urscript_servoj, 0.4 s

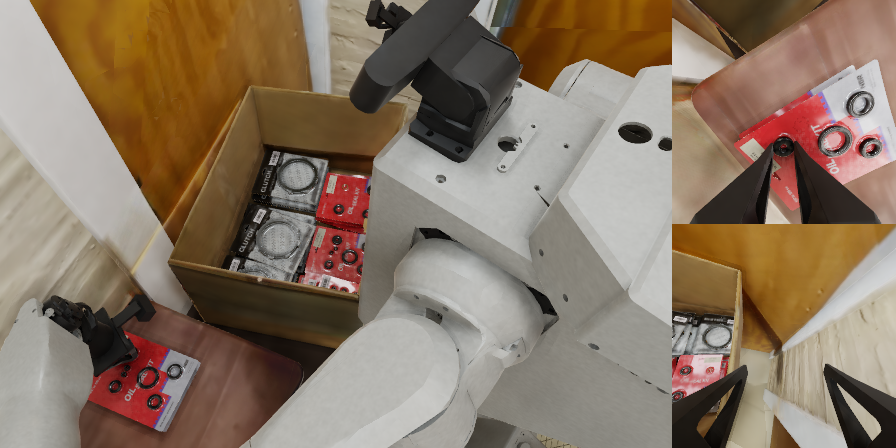R joints 2 -5 -33 130 55 -38 83, 469 -430 212, 78 3 -63, 33 -87 37, 89. L joints 63 74 -89 -103 3 12 68, 463 362 38, -11 -17 -98, -96 26 6, 24. Camera -14 342 979, 31 -40 -86, -79 -61 0
servoj([0.0419, -0.0798, -0.5836, 2.2754, 0.9656, -0.6681, 1.4475]) # right
rq_move(3) # right
servoj([1.0992, 1.2863, -1.5499, -1.7959, 0.0587, 0.2072, 1.1835]) # left
rq_move(187) # left

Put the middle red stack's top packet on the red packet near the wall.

servoj([1.0858, 1.2771, -1.5594, -1.7849, 0.0517, 0.1979, 1.1569]) # left
rq_move(255) # left
